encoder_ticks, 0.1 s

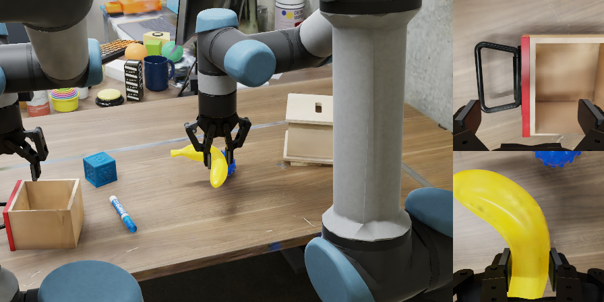R joints -174 -81 119 -127 -90 15, 457 -66 112, -1 0 -100, -15 -99 0, 31. L joints -186 -82 117 -124 -90 11, 489 335 131, 0 0 -100, -29 -96 0, 85. Camera -551 289 714, 82 -30 -48, -35 -94 0
69,1126,3400,600,1023,2217,31,-65,1112,3380,632,1026,2175,85

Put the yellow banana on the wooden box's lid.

67,1112,3388,623,1023,2215,20,-66,1101,3370,649,1026,2174,85
